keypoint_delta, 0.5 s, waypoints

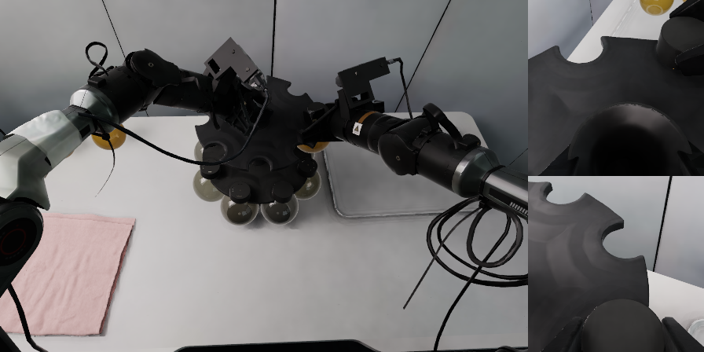R 112 451 438, -38 53 76, 90 0 45, 41. L 0 436 438, 72 58 38, 48 -2 -88, 38. Camera 687, 2 84 55, 100 -2 0

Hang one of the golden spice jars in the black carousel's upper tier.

R504494494479499491521501509 L500500500498500504502499496
